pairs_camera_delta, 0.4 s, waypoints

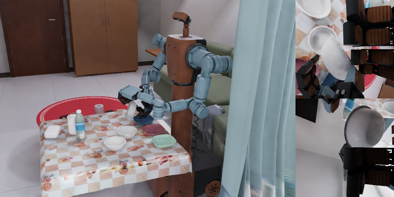R -82 54 1944, -88 -39 -27, -23 -14 96, 130, tips -78 -47 123, -118 -193 102, -94 -206 97, -14 -81 61, 5 -92 53. L -114 14 1872, 2 80 60, -95 -17 25, 0, tips -67 89 90, -70 109 105, -38 89 79, -12 82 61, 8 92 54. Camera 894, 0 -94 -34

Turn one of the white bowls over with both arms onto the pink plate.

R: position x=-19 y=-1 z=-12 rotation rx=-7.9 ry=+1.9 rz=-3.5 grip=+2 thumb thumb_x=-1 thumb_y=+0 thumb_z=+0 index index_x=+0 index_y=+0 index_z=+0 middle middle_x=+0 middle_y=+0 middle_z=+0 ring ring_x=+0 ring_y=+0 ring_z=+0 | L: position x=-29 y=-31 z=+21 rotation rx=+2.5 ry=-6.9 rz=+2.2 thumb thumb_x=+1 thumb_y=+0 thumb_z=+0 index index_x=+0 index_y=+0 index_z=+0 middle middle_x=+0 middle_y=+0 middle_z=+0 little little_x=+0 little_y=+0 little_z=-1
